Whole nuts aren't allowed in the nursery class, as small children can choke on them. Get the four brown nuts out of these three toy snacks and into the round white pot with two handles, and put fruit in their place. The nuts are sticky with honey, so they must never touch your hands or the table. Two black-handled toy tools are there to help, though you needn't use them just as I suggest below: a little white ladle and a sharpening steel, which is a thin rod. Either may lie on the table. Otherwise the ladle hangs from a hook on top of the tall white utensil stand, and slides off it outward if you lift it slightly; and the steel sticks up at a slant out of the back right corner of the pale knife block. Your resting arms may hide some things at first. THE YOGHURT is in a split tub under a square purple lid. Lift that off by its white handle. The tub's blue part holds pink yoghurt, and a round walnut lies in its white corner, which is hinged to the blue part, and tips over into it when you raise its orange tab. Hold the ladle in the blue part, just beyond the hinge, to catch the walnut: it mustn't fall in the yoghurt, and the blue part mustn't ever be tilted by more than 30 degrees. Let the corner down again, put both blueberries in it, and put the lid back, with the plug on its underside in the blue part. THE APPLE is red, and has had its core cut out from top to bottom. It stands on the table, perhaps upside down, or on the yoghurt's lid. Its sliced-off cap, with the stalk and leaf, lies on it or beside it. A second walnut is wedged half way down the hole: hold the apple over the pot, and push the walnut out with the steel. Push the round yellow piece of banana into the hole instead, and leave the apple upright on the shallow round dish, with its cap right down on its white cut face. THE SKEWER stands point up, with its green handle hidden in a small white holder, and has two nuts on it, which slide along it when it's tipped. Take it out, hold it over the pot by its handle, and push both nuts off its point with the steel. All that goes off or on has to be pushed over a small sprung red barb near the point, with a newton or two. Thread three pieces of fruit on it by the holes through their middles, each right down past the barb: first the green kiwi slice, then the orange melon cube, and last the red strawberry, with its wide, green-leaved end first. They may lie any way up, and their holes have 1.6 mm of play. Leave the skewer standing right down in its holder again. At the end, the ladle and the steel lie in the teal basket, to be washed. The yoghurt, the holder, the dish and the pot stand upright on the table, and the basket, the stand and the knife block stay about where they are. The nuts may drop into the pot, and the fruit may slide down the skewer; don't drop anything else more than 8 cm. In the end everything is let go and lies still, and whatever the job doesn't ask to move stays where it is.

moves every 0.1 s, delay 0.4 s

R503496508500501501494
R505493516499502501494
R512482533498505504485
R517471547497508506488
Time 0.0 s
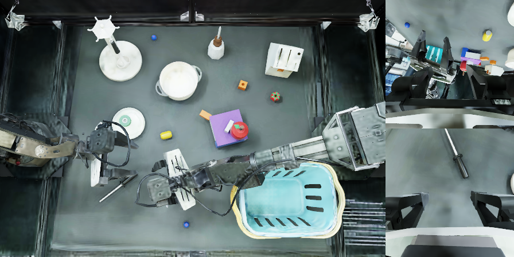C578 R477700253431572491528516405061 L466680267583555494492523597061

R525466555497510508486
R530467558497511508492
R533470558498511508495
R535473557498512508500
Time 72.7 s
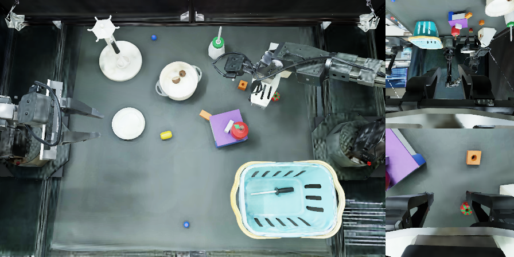C578 R551696316499600497466497406047 L454643282589545500500500600031

R497500502
R497499502
R498499502
hold
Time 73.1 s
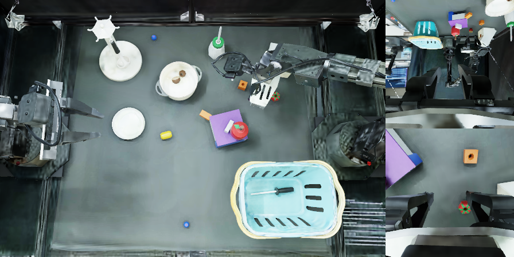C578 R551696317501600499465499406047 L454643282589545500500500600031

hold
hold
hold
hold
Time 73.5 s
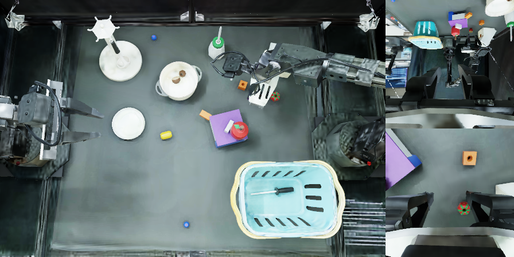C578 R551696317501600500466500406047 L454643282589545500500500600031

R497502505
R493504510
R489508519
R486511527
R487512529
R489511526
R492512520
R496514515
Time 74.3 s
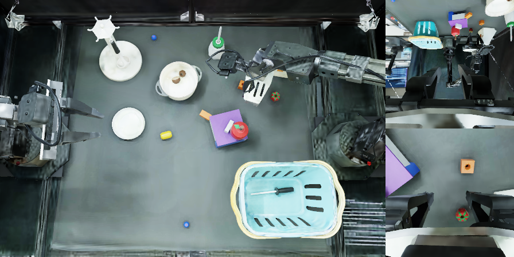C578 R547698321501600499466500406047 L454643282589545500500500600031

R498516510
R500515506
R501513504
R503512503
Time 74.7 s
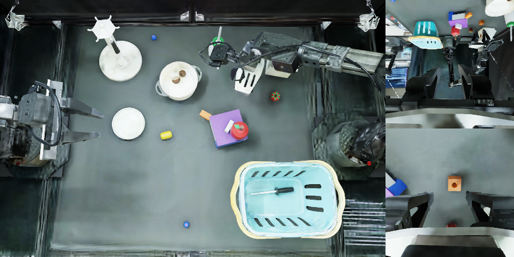C578 R543702328501600499466500406047 L454643282589545500500500600031

R504511501
R506511500
R506511500
R506508500
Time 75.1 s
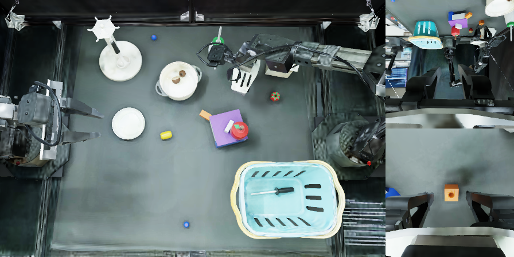C578 R541707330500600500466500406047 L454643282589545500500500600031

R507507500
R506507500
R507506500
R507505500
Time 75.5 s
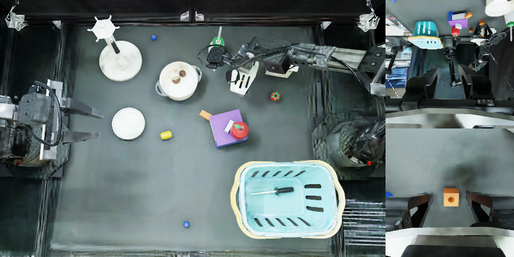C578 R541710330500600500466500406047 L454643282589545500500500600031

R507503500
R506502500
R506502500
R506501500
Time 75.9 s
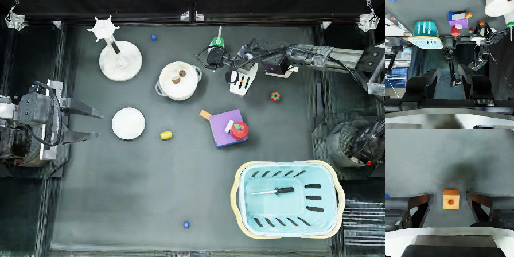C578 R541712330500600500466500406047 L454643282589545500500500600031

R505501500
R503500500
R502499500500499501460
R501499500500500501460
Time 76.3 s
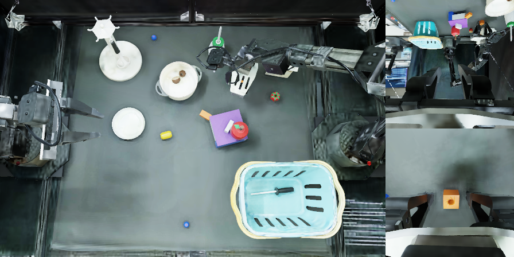C578 R542712330500600500466500406047 L454643282589545500500500600031

R500498501501500501466
R499497501501500501478
R499498501501500500478
R499499500500500500478
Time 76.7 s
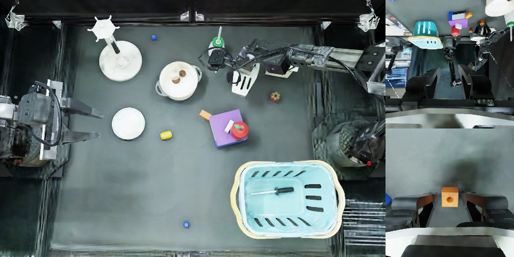C578 R543713330501600499466499406028 L454643282589545500500500600031

hold
hold
hold
hold
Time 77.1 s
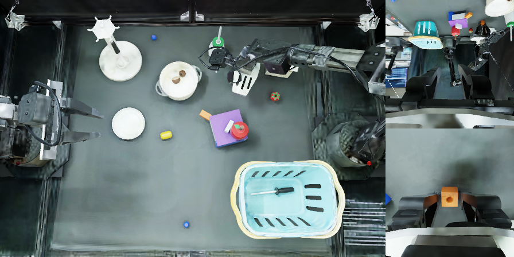C578 R543713330500600500467500406023 L454643282589545500500500600031

R499494500
R499488501
R498476501
R496466502501501501490
R492463507501506501490
R488464511501511501490
R481464519500520501490
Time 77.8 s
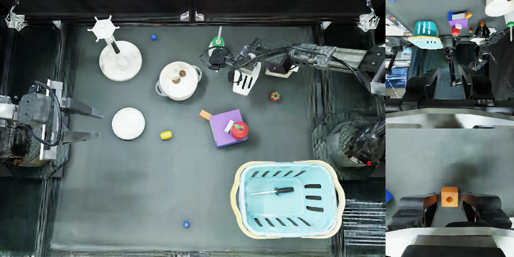C578 R543710330501600499466500406023 L454643282589545500500500600031

R475463527500526501490
R474462532500533500490
R473462534499536500490
R476461533499537500490
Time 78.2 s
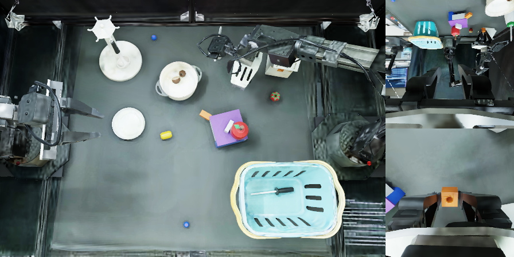C578 R540699332500600500457500410023 L454643282589545500500500600031

R479460532499537500490
R483461530499537499490
R486463529500537499490
R489473526500535500490
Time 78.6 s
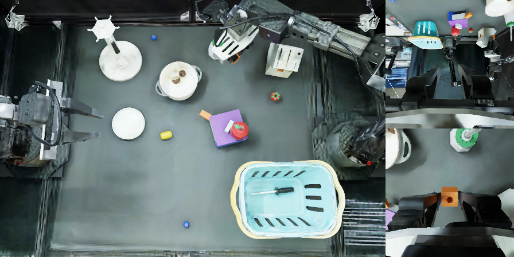C578 R531685342499600500424500435023 L454643282589545500500500600031

R492481525500534500490
R495491522500529500490
R496496519500525500490
R497503514500517500490
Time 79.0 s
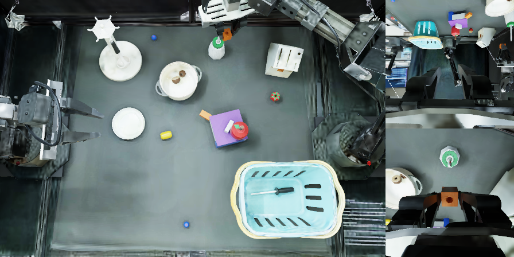C578 R525671351500600499403500477023 L454643282589545500500500600031

R498507510500511500490
R498509506500505500490
R499512504
R500511503
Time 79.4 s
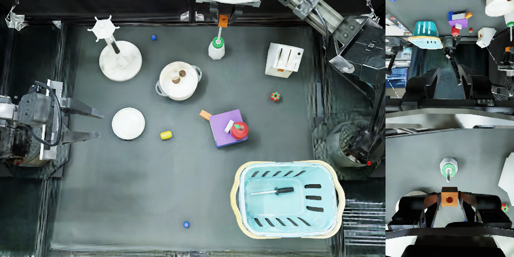C578 R523668357500600499400500510023 L454643282589545500500500600031

R501511503
R501507502
R501506501
R502504502
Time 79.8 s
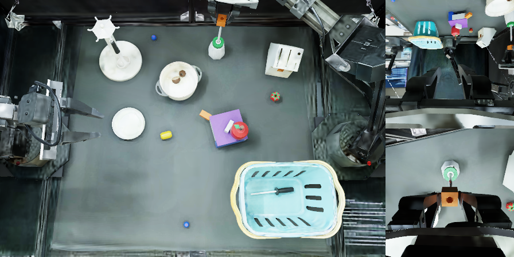C578 R522670359499600499402499518023 L454643282589545500500500600031

R502503502
R501504501
R502504502
R501503501
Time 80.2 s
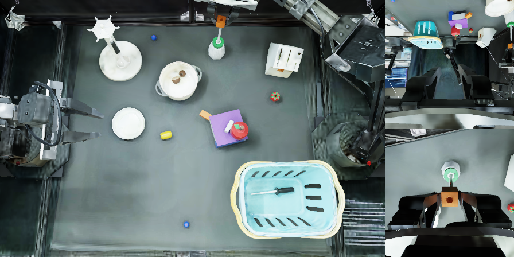C578 R522672359499600499402499519023 L454643282589545500500500600031

R501502501
hold
hold
hold
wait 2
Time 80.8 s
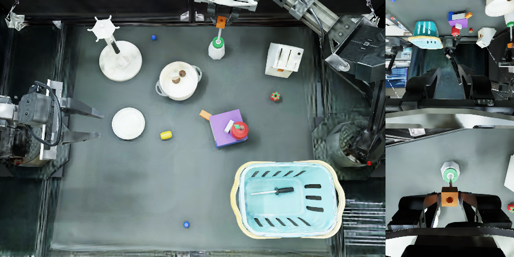C578 R522672359500600499402500519023 L454643282589545500500500600031

R501501500
R501502499
R502503499
R501504499
R501503499
R500501499
R500501500
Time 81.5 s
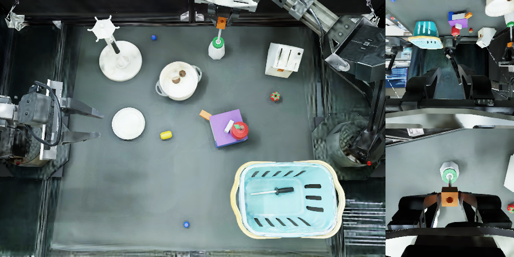C578 R522674359500600499402500519023 L454643282589545500500500600031

R500500499
R500501499
R500500499
R500501500
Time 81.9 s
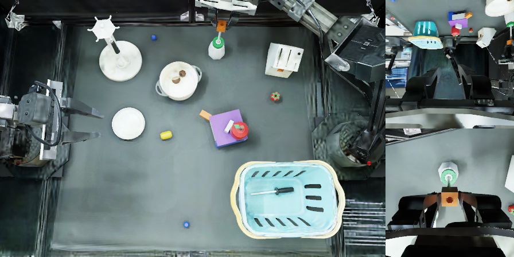C578 R523677359501600498402501519023 L454643282589545500500500600031

hold
R500497500
R500499499
R500498499
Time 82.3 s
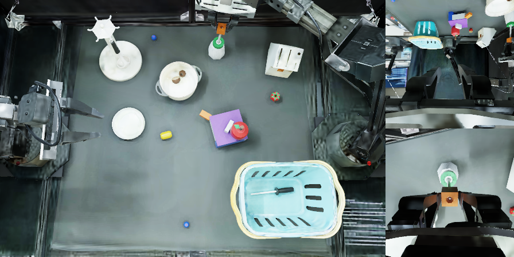C578 R523680359501600498402501519023 L454643282589545500500500600031

R500499500
R500500499
R499497500
R499499500
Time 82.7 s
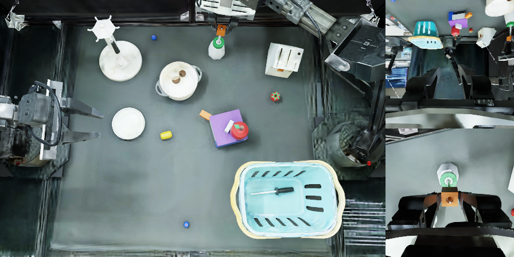C578 R523682359501600498402501519023 L454643282589545500500500600031

R499499500
R500500499
R500500499
R500502499
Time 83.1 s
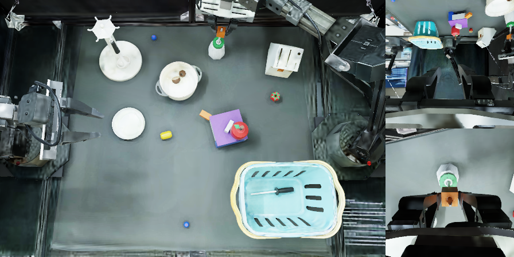C578 R523684359501600498402501519023 L454643282589545500500500600031

R499500500
R499501500
R499501500
R499501500
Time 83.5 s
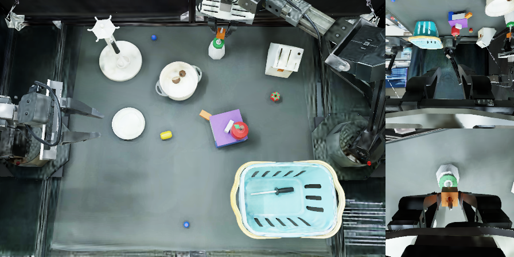C578 R523686359501600498402501519023 L454643282589545500500500600031

R498502501
R497503502
R497504502
R497502502
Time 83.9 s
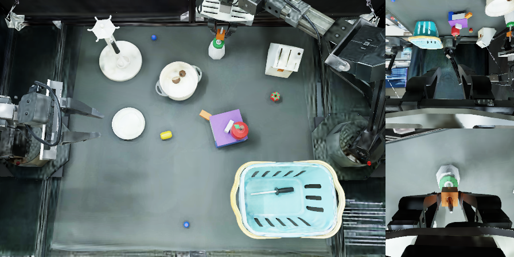C578 R523688359500600499402501520023 L454643282589545500500500600031

R497500502
R498498501
R498498501
R498498501
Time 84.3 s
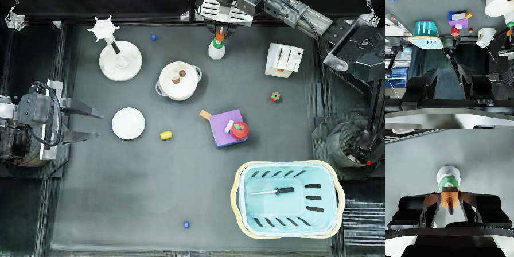C578 R523689359500600499402501520023 L454643282589545500500500600031

R498498501
R498498500
R499498500
R498497500
R499497500
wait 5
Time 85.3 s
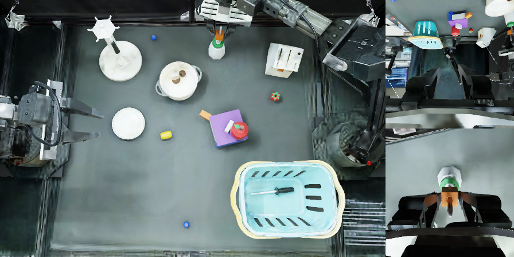C578 R522690360500600499402500519023 L454643282589545500500500600031

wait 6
R500499500501500500514
hold
R499493500500500500511
R500486500
R499476499
R500469499
R500463498501499501500
R501461496501497500500
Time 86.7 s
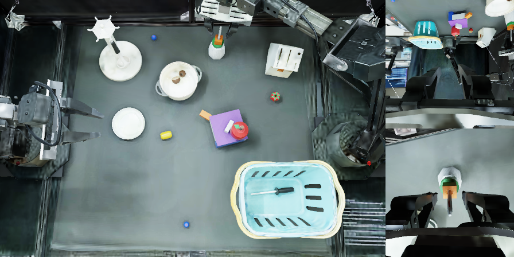C578 R522688360500600499402500519035 L454643282589545500500500600031

R504462490502489499510
R506464484502481498510
R508474476503472497509
R510483471503467496505
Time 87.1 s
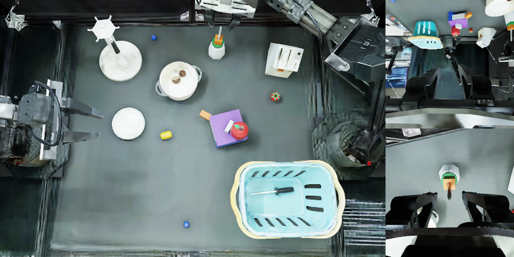C578 R522678360500600500402500519035 L454643282589545500500500600031

R515493469503464494500
R517501469503463494500
R519504470502463493500
R521506470502463493500
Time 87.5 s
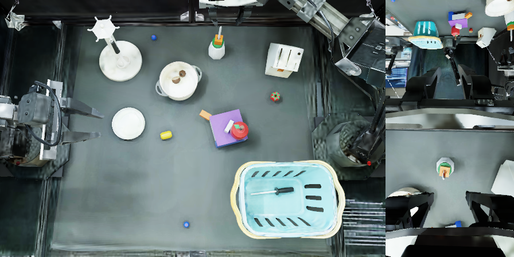C578 R526667355502600503400502492047 L454643282589545500500500600031

R523509471502463492500
R524510472502463492500
R525512474501463491500
R526513474501463491500
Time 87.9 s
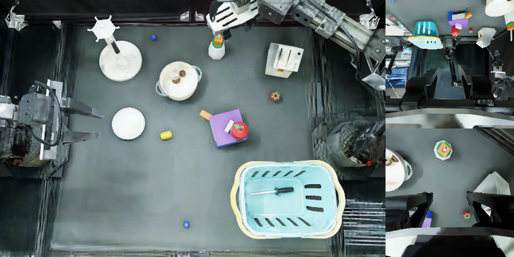C578 R532664345506599508415509448048 L454643282589545500500500600031

R527515475501464491500
R527516475501464490500
R528517477500463490500
R529519478500463489500
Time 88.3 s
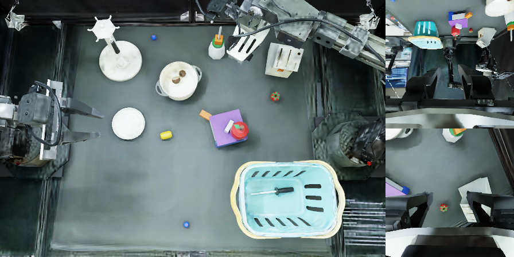C578 R540665336509599515450517415048 L454643282589545500500500600031

R530521480500464489500
R530522480500464488500
R530524481500464488500
R530525481500464487500
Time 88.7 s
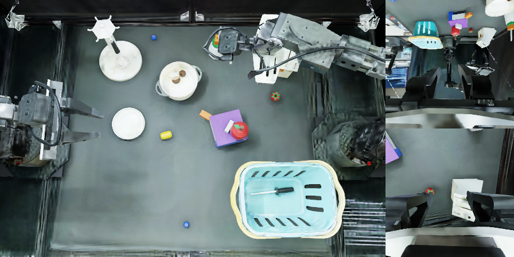C578 R550668329510597521495522402048 L454643282589545500500500600031

R531526482500464486500
R532527483500463486500
R532530485499464486500
R532532486500464485500
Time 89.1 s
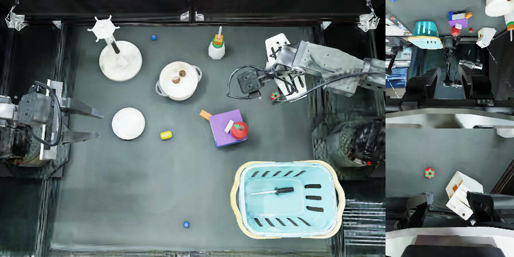C578 R560672323510596527541521411048 L454643282589545500500500600031

R529539488500467485500
R527545488500469486500
R522543491499478488500
R518537492499485490500
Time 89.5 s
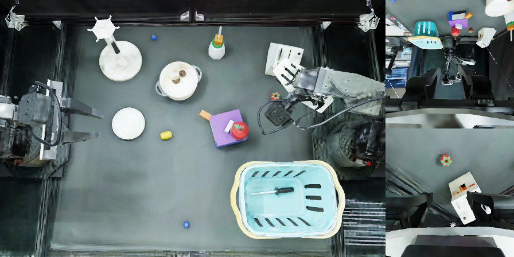C578 R571678318508594533579515440048 L454643282589545500500500600031

R511525495499492493500
R508516496498496494500
R506511497498498495500
R507511498499499494500
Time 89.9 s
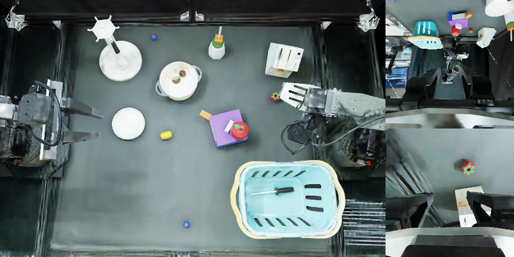C578 R578689315506593537595506470048 L454643282589545500500500600031

R506510498499500495500
R506510498499500495500
R505508498499500496500
R503505498
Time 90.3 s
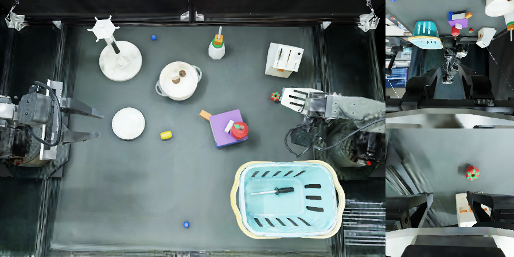C578 R579692314505593538597505475048 L454643282589545500500500600031

R502502499
hold
hold
hold
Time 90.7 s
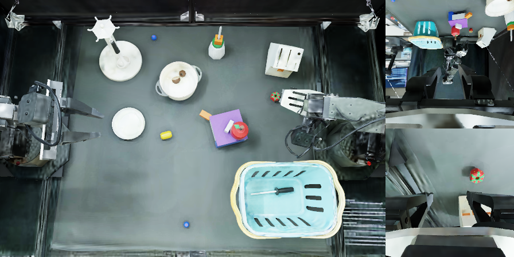C578 R580694314508593537597502475048 L454643282589545500500500600031

hold
R494502503
R489503506
R479506511
R471508517
R470509518
R474508517500502502500
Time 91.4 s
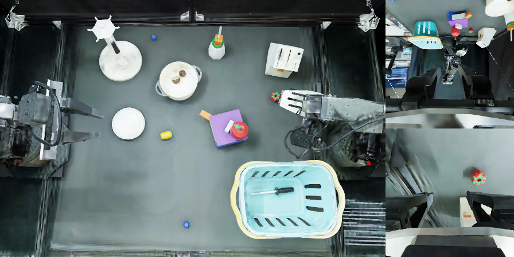C578 R580695314510593536597499475048 L454643282589545500500500600031

R480510513
R484511511
R489513508
R492512506
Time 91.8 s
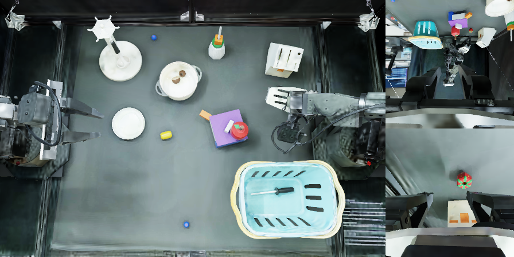C578 R572700318511593536597498476048 L454643282589545500500500600031

R496510505
R498509504
R501508503
R501507502
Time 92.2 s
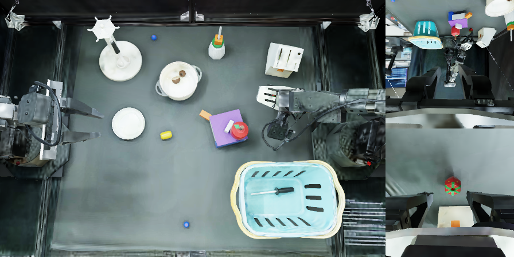C578 R568704320511593535597498475048 L454643282589545500500500600031

R501507502
R500504502
R501504502
R501504502
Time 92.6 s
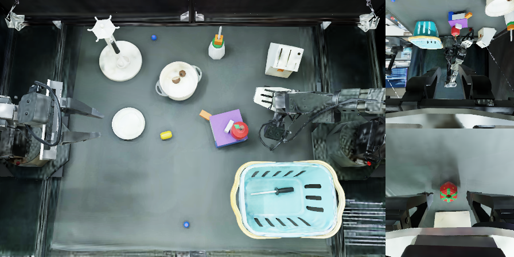C578 R567709320510593536597500475048 L454643282589545500500500600031

R501503502
R501500502
R501499501
R501499502
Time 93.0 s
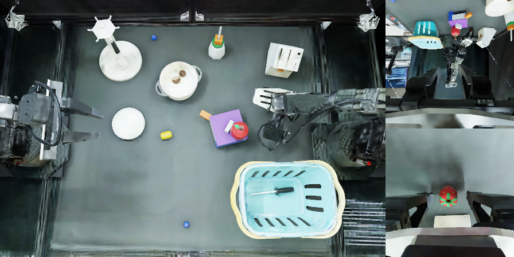C578 R567711320510593536597500475048 L454643282589545500500500600031

R501498502
R501498502
R502498502
R501498501
R500499501501501500460
R499499500501500500460
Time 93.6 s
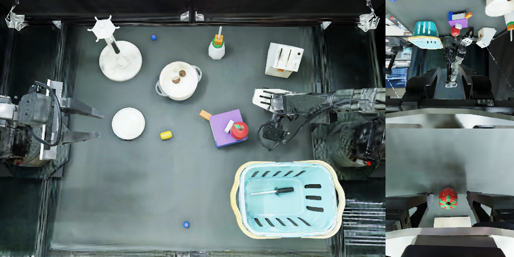C578 R567712320510593536597500475048 L454643282589545500500500600031

R499499500500500500465
R499500499500500500475
R499500500500500500475
R500500500500499500475
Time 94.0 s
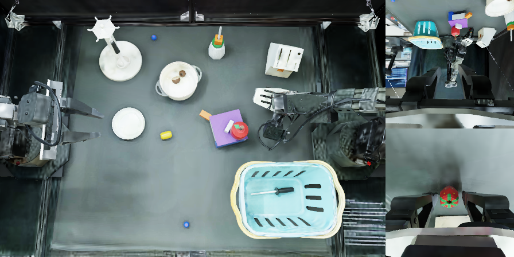C578 R567711321510593536597500474030 L454643282589545500500500600031

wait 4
R500494500
R500489500
R499480499500502501490
R498474498499503503490
R496479493498507509490
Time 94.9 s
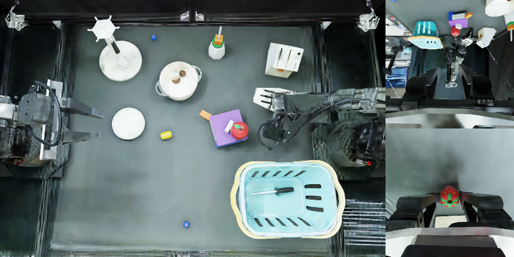C578 R567711321510593536597500474026 L454643282589545500500500600031

R497488489496511513490
R496497486494515518490
R498504484493518520490
R497506483491522523490
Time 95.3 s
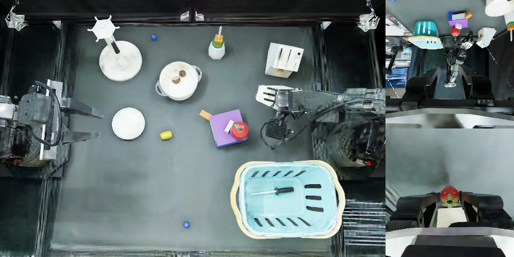C578 R568706321510593536596500473026 L454643282589545500500500600031

R496506483490524525490
R495504484490526526490
R495503485489528527490
R492501489489528527490
